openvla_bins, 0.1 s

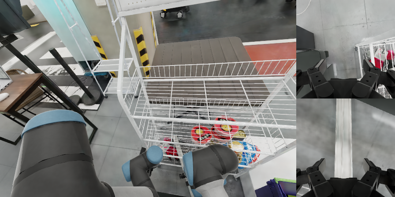R 330 650 1053, 19 64 74, -96 27 1, 75. L 18 422 801, -5 59 80, 29 -76 58, 75. Camera 1400, -19 -63 -75

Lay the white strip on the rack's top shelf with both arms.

128 129 130 128 128 128 225 128 128 128 128 128 128 225
